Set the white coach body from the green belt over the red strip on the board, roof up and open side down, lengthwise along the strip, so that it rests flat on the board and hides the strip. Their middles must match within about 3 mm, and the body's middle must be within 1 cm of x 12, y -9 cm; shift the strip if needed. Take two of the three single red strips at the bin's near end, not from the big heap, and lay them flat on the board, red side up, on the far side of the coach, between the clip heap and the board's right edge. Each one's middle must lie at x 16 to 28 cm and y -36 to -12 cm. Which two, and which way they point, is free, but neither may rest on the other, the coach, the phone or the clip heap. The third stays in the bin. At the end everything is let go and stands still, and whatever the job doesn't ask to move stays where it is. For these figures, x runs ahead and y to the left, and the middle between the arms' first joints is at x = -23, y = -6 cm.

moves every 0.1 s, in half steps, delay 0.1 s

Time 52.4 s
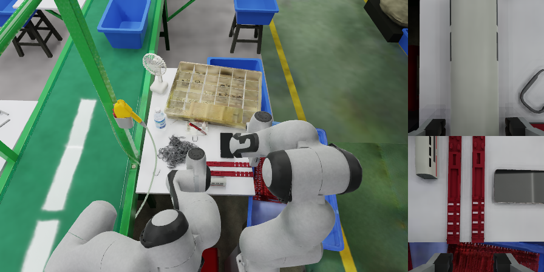C555 R568751399499600500501500600035e570623312 L501784373500600501498499600052e489667275

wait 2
L500464502
L502426502
L501394494
L500376478
L497374458491498495500
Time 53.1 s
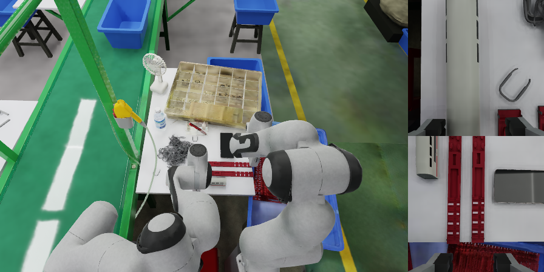C555 R568751399499600500501500600035e570623312 L502772376498600506499494600052e486664271

L493378446489498496500
L490418451487498496500
L487458459487498496500
L485490472487498496500
L485504480489498498500
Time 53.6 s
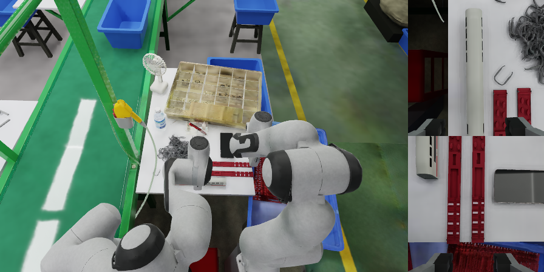C555 R568751399499600500501500600035e570623312 L503756372499600505499495600052e479655264

L487506484489500498500
L490504485489500498500
L494502487491500497500
L496500490494502499500
L499498496
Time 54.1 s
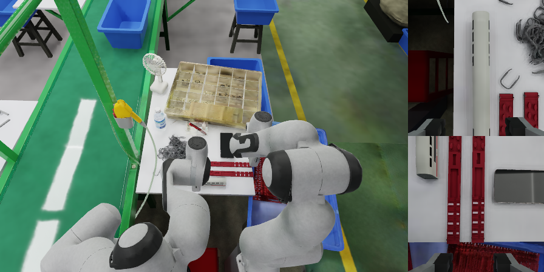C555 R568751399499600500501500600035e570623312 L501757370499600502498498600052e478654264

hold
hold
L499500504
L499500504
L499502504
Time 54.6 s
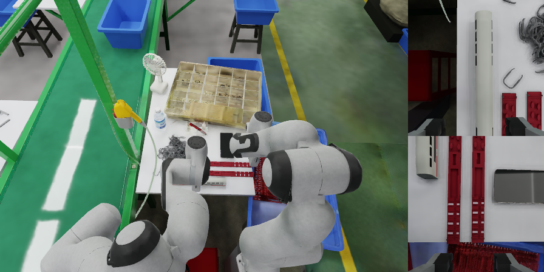C555 R568751399499600500501500600035e570623312 L501756369500600501498499600052e477652265

hold
hold
hold
hold
hold
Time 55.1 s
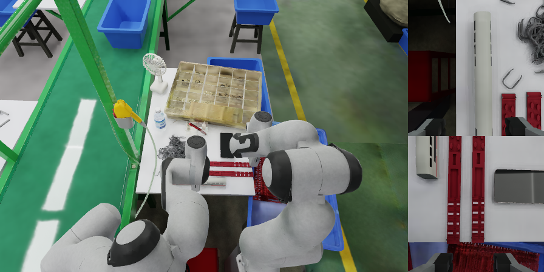C555 R568751399499600500501500600035e570623312 L501756370500600501499499600052e478652265

hold
hold
hold
hold
hold
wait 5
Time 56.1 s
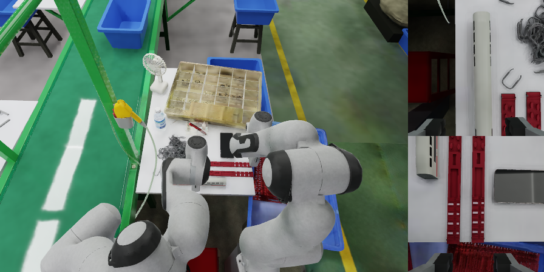C555 R568751399499600500501500600035e570623312 L501756370499600501499499600052e478653265

done
